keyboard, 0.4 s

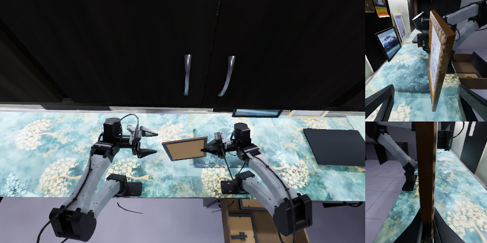R 109 702 295, -99 12 -9, -9 -2 100, 11. L -113 656 303, 99 12 3, 3 0 -100, 79. Camera 1112, 1 85 53, 100 -2 0

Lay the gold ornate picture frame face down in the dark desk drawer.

R> a20 f18 s83 k3 q20 l13 x11 L> d1 f1 w1
